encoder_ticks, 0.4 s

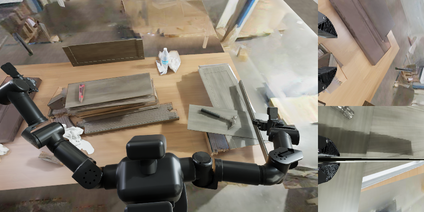R joints 115 -74 -91 -76 -84 19 27, 352 -745 202, 66 -5 -75, -8 -100 0, 12. L joints -103 50 -31 -34 56 73 33, 583 729 485, 54 54 -64, 71 -70 0, 55. Camera -175 -42 1289, 55 -3 -83, -8 -100 -2
3355,1206,1008,1181,1096,2262,2358,12,876,2619,1695,1666,2680,2876,2419,55

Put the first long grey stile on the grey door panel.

3359,1189,1042,1196,1081,2226,2349,0,876,2619,1695,1666,2680,2876,2419,55
